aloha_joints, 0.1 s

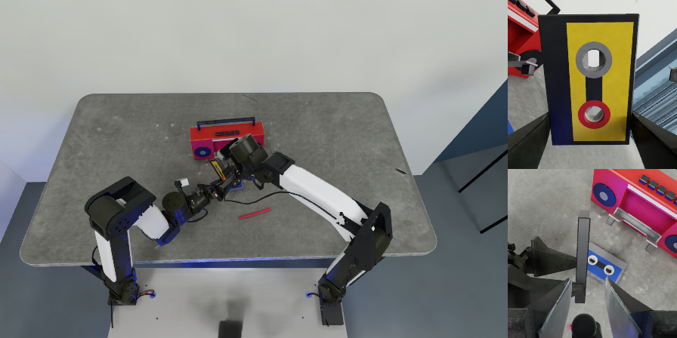R joints 48 88 81 -42 6 1, 302 -6 223, 48 41 -78, 68 -73 4, 27. L joints -38 107 21 87 9 -49, 313 24 142, 69 -73 0, -46 -44 77, 64. Camera -199 -42 981, 56 -3 -83, -1 -100 3
[-0.655, 1.869, 0.372, 1.514, 0.162, -0.854, 0.73, 0.836, 1.542, 1.410, -0.737, 0.097, 0.014, 0.30]

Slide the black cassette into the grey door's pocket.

[-0.671, 1.893, 0.392, 1.516, 0.142, -0.854, 0.26, 0.825, 1.566, 1.402, -0.706, 0.077, 0.029, 0.31]
